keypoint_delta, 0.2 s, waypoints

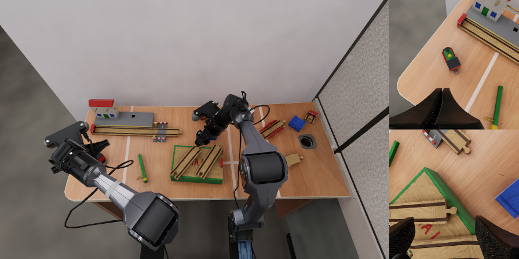R 38 793 425, -42 90 -3, 64 32 70, 68. L -348 702 311, -26 88 39, 83 0 56, 1. Camera 921, 0 86 50, 100 0 0

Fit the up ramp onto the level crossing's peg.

R466493476564528473473489514 L500500500504500503497500498
